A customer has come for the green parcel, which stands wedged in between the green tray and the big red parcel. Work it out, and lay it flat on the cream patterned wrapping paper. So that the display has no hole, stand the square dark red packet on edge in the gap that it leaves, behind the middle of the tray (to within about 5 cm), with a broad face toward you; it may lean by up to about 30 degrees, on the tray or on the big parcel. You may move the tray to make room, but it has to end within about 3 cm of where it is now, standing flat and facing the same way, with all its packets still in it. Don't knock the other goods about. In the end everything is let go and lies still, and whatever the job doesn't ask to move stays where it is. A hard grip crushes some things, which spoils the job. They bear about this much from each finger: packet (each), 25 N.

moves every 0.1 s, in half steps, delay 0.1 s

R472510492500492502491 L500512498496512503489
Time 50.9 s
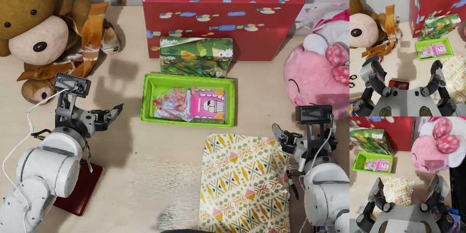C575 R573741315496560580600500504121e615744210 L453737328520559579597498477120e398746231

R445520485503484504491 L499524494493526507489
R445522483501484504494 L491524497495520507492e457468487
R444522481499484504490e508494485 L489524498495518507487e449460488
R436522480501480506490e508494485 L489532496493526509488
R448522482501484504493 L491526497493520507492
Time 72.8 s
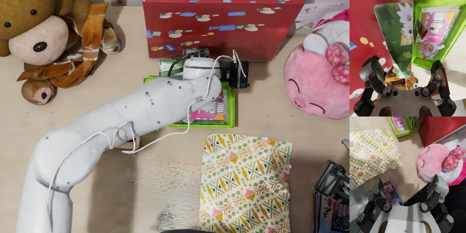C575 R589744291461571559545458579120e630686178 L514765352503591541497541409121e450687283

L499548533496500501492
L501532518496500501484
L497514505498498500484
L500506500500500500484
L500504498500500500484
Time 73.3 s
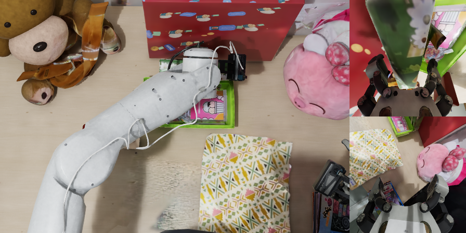C575 R589744291461571559545458579120e630686178 L514771357502592539497539408100e456693282

L502504498500500500484
L502504498500500500484
L500504498500500500484
L500504498500500500484
L500502500500500500484
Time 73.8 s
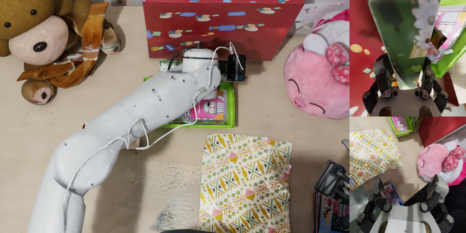C575 R589744291461571559545458579120e630686178 L514772357502592540497540408071e456693282

L500502500500500500484
L500502500500500500484
L500502500500500502484
L500502498500500502484
L500502498500502500492
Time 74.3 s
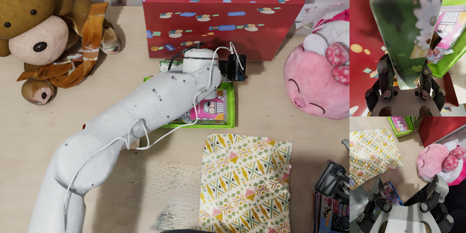C575 R589744291461571559545458579120e630686178 L514772357502592540497540408061e456693282

L500502498498502500492
L503470495498500500492
L505440493
L510414496
L508408501
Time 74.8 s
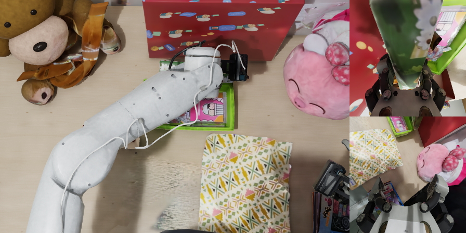C575 R589744291461571559545458579120e630686178 L514766356501592538497538408061e455690282

L510408498e488468500
L510408498e490470500
L510442500
L505474503
L500492502
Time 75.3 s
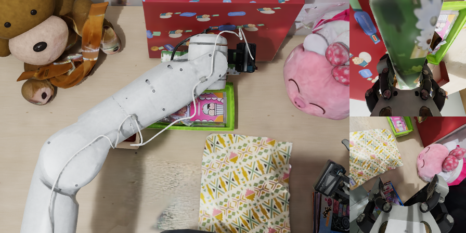C575 R589744291461571559545458579120e630686178 L516749355502592539497539408061e454683282

L501492504
L501492504
L501492504
L500492502
L500494502
hold
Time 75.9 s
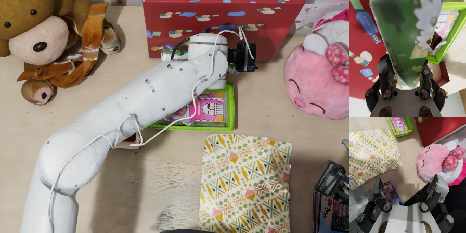C575 R589744291461571559545458579120e630686178 L516749355502592539497539408061e453683282

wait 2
L510486476503512495490
L520472450509524491490
L521474452507524493490
L520476448507524493490
L523474442509528491490
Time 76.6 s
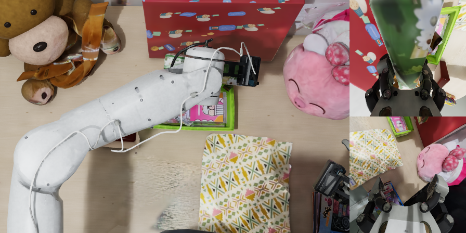C575 R589744291461571559545458579120e630686178 L519744347511590542487544411061e444679282

L520478450505522493490
L520484448505524493490
L525484441508530489490
L527490431510534486490
L527498431510534488490
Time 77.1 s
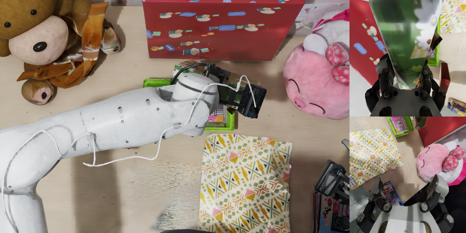C575 R589744291461571559545458579120e630686178 L524739334529585544470552420061e433677281

L525508431508534489490e455526497
L525514431508534489490e459534496
L523516429506534489490
L525514429506536489490
L523514431508536489490
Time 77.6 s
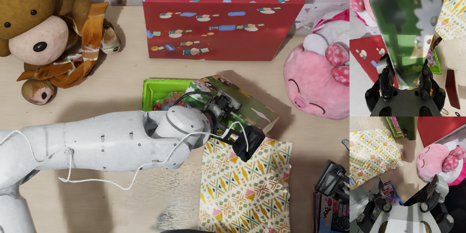C575 R589744291461571559545458579120e630686178 L531740318550577540454563437061e422681280

L521520432508534489490
L522526434506534489490
L520530436506534489490
L519538440508532489490
L519542440508532489490e485542496
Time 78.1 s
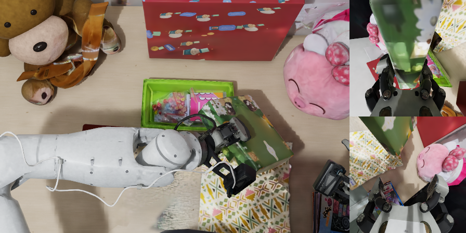C575 R589744291461571559545458579120e630686178 L537744303569567529445573460061e417687279

L517550441506534489490e489544496
L517554443504534489490
L516560447506532489490
L515562453506532489490
L507544468501520496490
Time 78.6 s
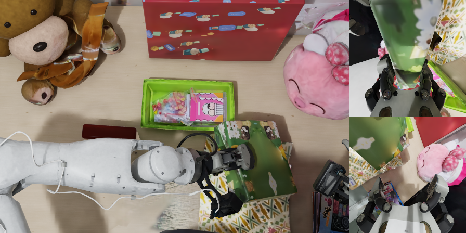C575 R589744291461571559545458579120e630686178 L542757289582556509445583487061e415696278

L507544470503518495490
L516550463508526489490
L509546466501520494490
L507548470501518496490
L513552466507522491490
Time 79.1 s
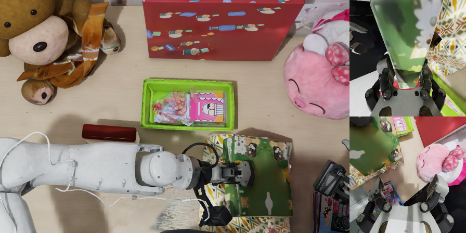C575 R589744291461571559545458579120e630686178 L544766283586552498448586499061e418701279

L507546468501516496490
L504550477498506500490
L507558481500504498490
L503554479
L500536488e505530493
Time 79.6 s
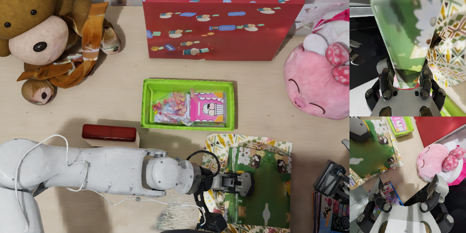C575 R589744291461571559545458579120e630686178 L546778278587549492451587507061e422707279

L503524493
L499522494498500500514
L495526493498500500514
L492528491498500500528
L493526493498500500520
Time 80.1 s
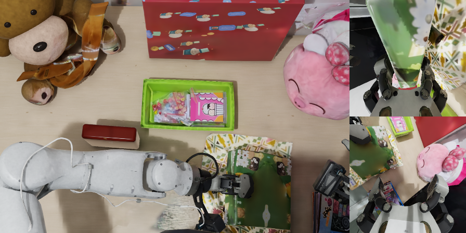C575 R589744291461571559545458579120e630686178 L545784278587549492452587507079e423711278

L493524495498500500530
L495524495498500500520
L495524493498502500524
L494524491498502500514
L465516496498500500508
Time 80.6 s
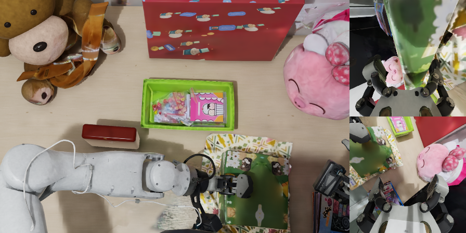C575 R589744291461571559545458579120e630686178 L544789279587549492452587507116e422713277

L439508498
L441506499
L443496499496500503500
L435492498496498503500
L454494501
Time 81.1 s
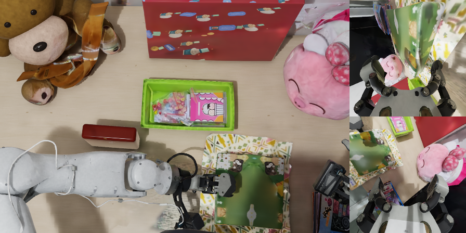C575 R589744291461571559545458579120e630686178 L531789279587549492451587506120e414711275

L477474496493490507500
L485448494488482512500
L487430494488478512500
L487428494488478512500
L495454493493490507500
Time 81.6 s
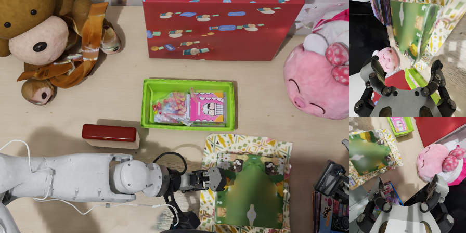C575 R589744291461571559545458579120e630686178 L525780280582557500443582491120e405704273

L501482494
L499502494e495510495
L499504494e495510495
L499504492
L499504492
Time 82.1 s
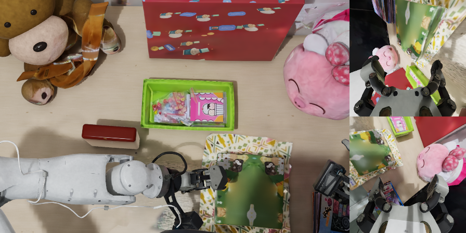C575 R589744291461571559545458579120e630686178 L524775280581558502442581489120e403702272

L499502494
hold
hold
hold
hold
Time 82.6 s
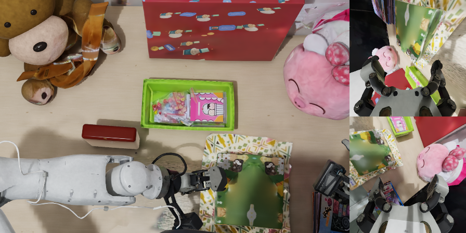C575 R589744291461571559545458579120e630686178 L524776280581558501442581488120e402701271

hold
L481486507493488507500
L462474516488476514500
L455462521488472516493
L455460521486472516493
L457460521488472516491
L457460523488472516495
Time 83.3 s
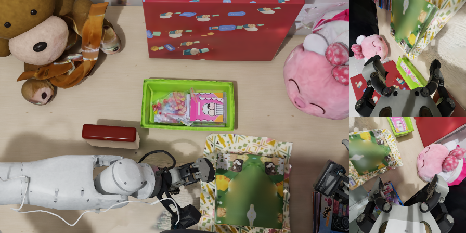C575 R589744291461571559545458579120e630686178 L514770283571570510437569465114e396697268

L455460521488472516494
L455460523488472516500
L453464526488474516493
L450468528489474518495
L445476533489472518493
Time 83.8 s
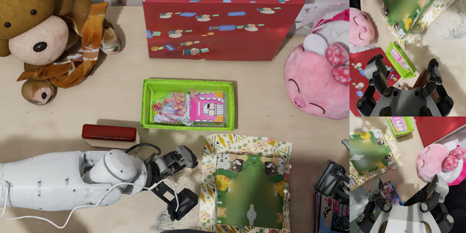C575 R589744291461571559545458579120e630686178 L502762288556582515439553441105e392690264

L443480536491472518495e490486489
L438488542489470518492e490490489
L438494542488472516494
L461496533495482509500
L460500531493482509494
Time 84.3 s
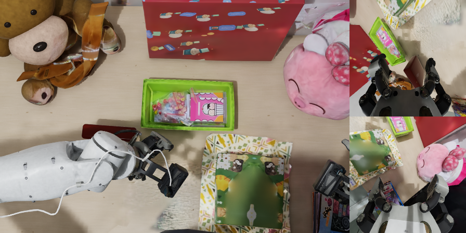C575 R589744291461571559545458579120e630686178 L488759295539591517448537423094e390686262

L445504533488478514495
L453502534494482511500
L455502534494482511494
L443506534488476514495
L454504532492482511500
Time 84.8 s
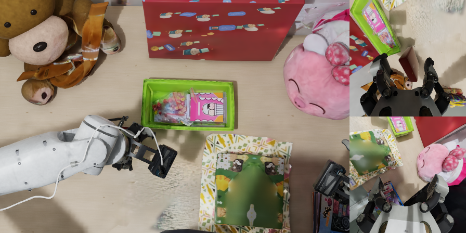C575 R589744291461571559545458579120e630686178 L476760302527595514459525412087e390684261

L454504532494482511494
L449504533490478514494
L454502532492482513500
L464506526494484511500
L469510521494484511500
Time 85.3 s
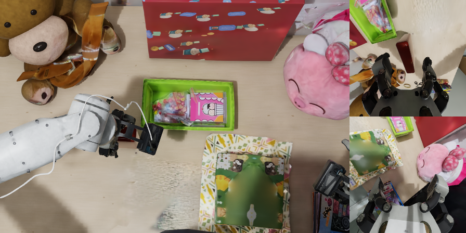C575 R589744291461571559545458579120e630686178 L465762309515598510472514405080e391682262

L471510519493484509500
L478506516495486507500
L482506513495488507500
L487508510495490507500
L489508510495490507500
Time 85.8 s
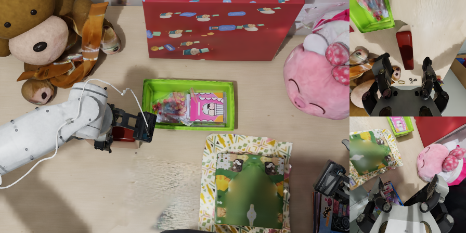C575 R589744291461571559545458579120e630686178 L459764312507600505482506402080e393681264

L489508508497490507500
L489508508497490507500
L491508506497492507500e516486510
L493508507497494505500e516484510
L495502507
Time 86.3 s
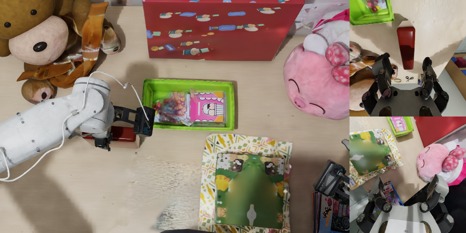C575 R589744291461571559545458579120e630686178 L457766313502600502489502401080e396680267

L497500505
hold
hold
L500522500500498500494
L502546498500496500494
L501562494498494502488
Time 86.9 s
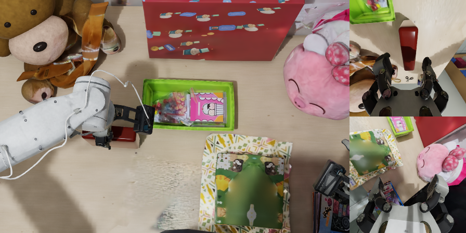C575 R589744291461571559545458579120e630686178 L457769314502600502491502400076e398680268

L503564493498496502488
L501540496498498500488
L497516496498498500488
L498502502500498500488
L498500500500500500488
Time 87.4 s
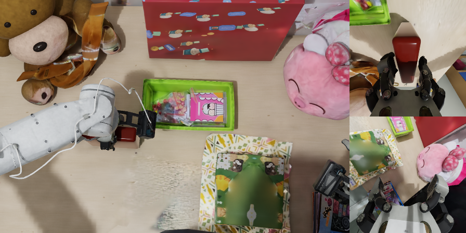C575 R589744291461571559545458579120e630686178 L458778313501600501493501400056e399684270

L500500500500500500488
L500500500500500500488
L500500500500500500488
L500500500500500500488
L500500500500500500488
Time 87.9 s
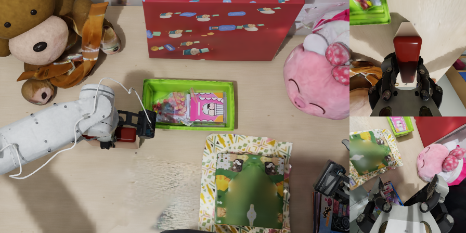C575 R589744291461571559545458579120e630686178 L457778313501600501493501400041e399684270

L500500500500500500488
L500500500500500500494
L500500500500500500494
L507454503500500500494
L515408506500500500504
